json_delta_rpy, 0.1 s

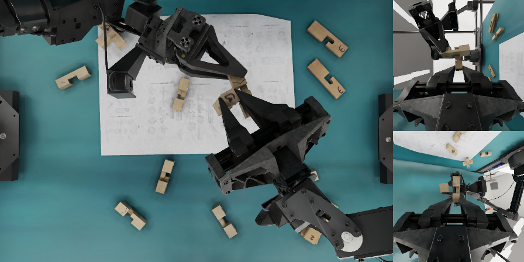R 45 -41 270, 71 49 -51, -49 86 14, 19. L 93 -47 233, -50 -87 0, 0 0 -100, 19. Camera -4 6 698, 2 0 -100, 1 -100 0

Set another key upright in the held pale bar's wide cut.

{"right": {"position": {"x": -0.3, "y": 0.4, "z": 0.2}, "rotation": {"roll": 0.0, "pitch": 0.1, "yaw": -0.3}, "grip": 0.00}, "left": {"position": {"x": 0.5, "y": 0.1, "z": 0.2}, "grip": 0.00}}
